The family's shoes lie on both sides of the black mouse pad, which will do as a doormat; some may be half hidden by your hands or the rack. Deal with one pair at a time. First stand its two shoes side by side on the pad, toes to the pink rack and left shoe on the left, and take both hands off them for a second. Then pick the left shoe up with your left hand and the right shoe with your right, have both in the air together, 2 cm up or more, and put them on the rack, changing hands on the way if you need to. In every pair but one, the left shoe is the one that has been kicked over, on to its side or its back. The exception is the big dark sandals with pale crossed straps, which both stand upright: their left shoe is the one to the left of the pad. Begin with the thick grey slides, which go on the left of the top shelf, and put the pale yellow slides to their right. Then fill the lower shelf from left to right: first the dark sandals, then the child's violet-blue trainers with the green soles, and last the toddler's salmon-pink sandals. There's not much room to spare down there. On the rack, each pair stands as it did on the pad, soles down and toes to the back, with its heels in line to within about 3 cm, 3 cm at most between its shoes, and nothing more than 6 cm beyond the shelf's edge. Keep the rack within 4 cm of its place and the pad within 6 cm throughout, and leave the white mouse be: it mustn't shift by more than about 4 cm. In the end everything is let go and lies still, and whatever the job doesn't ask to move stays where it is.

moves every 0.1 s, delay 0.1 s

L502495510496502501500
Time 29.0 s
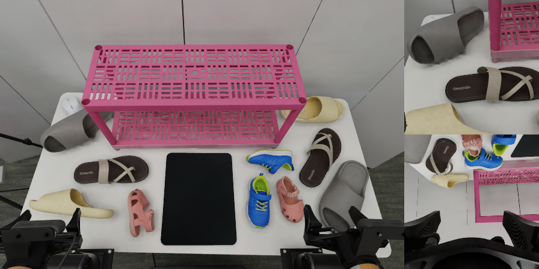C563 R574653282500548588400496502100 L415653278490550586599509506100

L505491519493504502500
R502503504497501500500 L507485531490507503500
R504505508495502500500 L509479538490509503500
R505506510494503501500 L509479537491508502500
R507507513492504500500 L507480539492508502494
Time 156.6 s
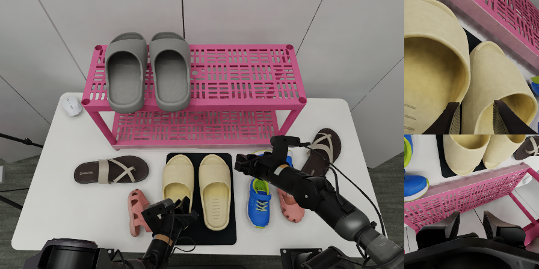C563 R529669320454567559413454484037 L486696296529546584574433511024

R501497501 L501502500
hold
hold
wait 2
L500506513501499500500
L501512526501498500500
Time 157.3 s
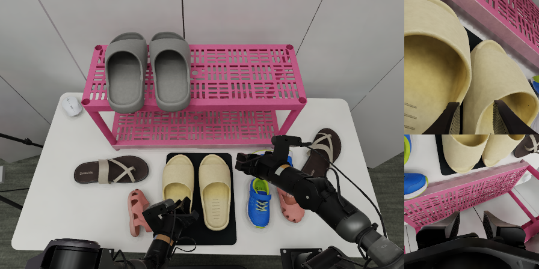C563 R529668320454566560413454484037 L486697296528547584575434511024

L504516534
L508516535
L510514529
L510511524
L508509518
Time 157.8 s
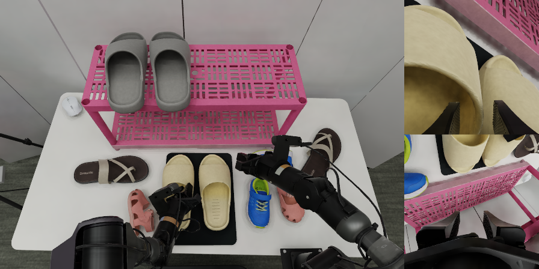C563 R529668320454566560413454484037 L489704310527546585575435512024

L506507515
L504504508
L502501503
hold
hold
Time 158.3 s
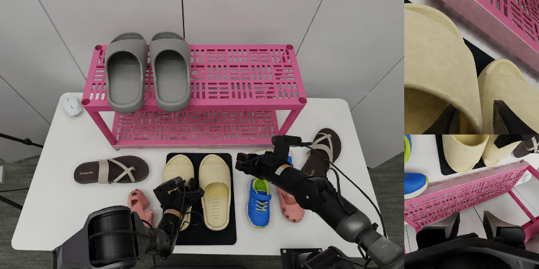C563 R529668320454566560413454484037 L490706314527546584575435511024

hold
hold
L500500500500499499476
L500500500500499499476
L500500500500499500490
L500500500500499500492
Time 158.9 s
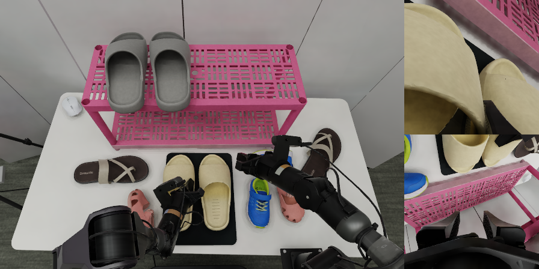C563 R529668320454566560413454484037 L490706314527546584575435512009

L500487500500499500493
L500474501500500500493
L500462501501501499493
L501454501503502499493
L500457500503501500493
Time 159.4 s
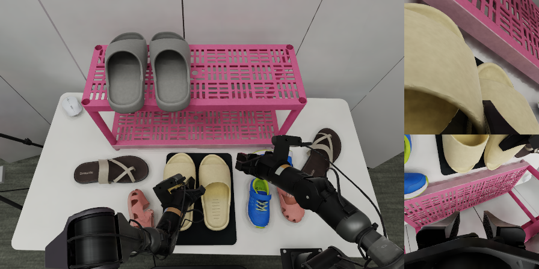C563 R529668320454566560413454484037 L491699313528547584574433512007

L501457499503503500493
L504456498503505499493
L508453498504507497493
L507464499504505498493
L507463499505506497493
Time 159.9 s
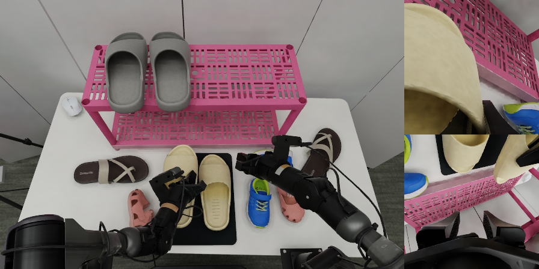C563 R529668320454566560413454484037 L493682313534544583573432507007

L508459498505507497493
L510453497506508496493
L508463498505506497493
L508463499505506496493
L509459498505507496493
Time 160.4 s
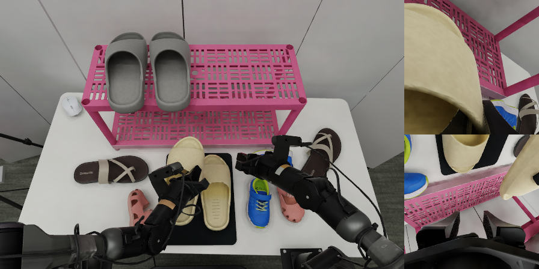C563 R529668320454566560413454484037 L496669311543538582570428497007

L511452498506508495493
L508461499505506497493
L508461500505506497493
L510458500505507496493
L512452500506508495493
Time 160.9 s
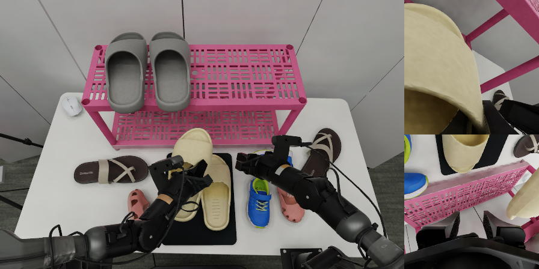C563 R529668320454566560413454484037 L500655311552532579565425488007

L509462500505506496493
L510462504506505496493
L512459508506506496493
L515453510507507495493
L511462507506506497493
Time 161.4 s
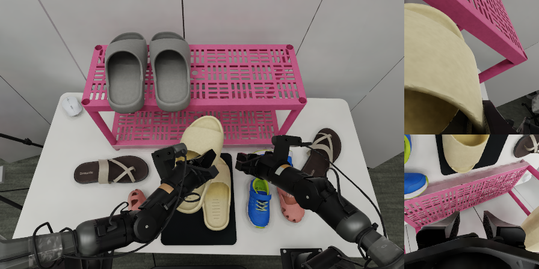C563 R529668320454566560413454484037 L505642313560526576559422480007

L512464511506505497493
L514465518506505497494
L518462524506505497494
L514473517505504498494
L514477520504504498494
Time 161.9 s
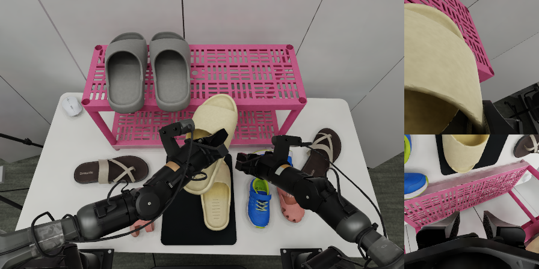C563 R529668320454566560413454484037 L511629320565519573554420473007

L516477525504504497494
L518474531504503497494
L513479522504502498494
L511481524503502498494
L511481530502503498494
